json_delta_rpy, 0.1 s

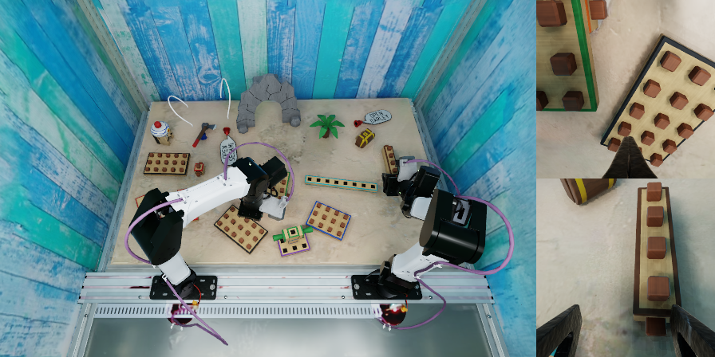R 365 -385 44, 82 7 -57, 6 -100 -4, 55. L 212 95 96, 7 7 -100, -98 21 -5, 0. Camera -152 25 943, 49 2 -87, 0 -100 -2

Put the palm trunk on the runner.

{"right": {"position": {"x": 0.4, "y": -0.1, "z": -2.8}, "rotation": {"roll": 0.0, "pitch": 0.1, "yaw": -0.2}, "grip": 0.61}}
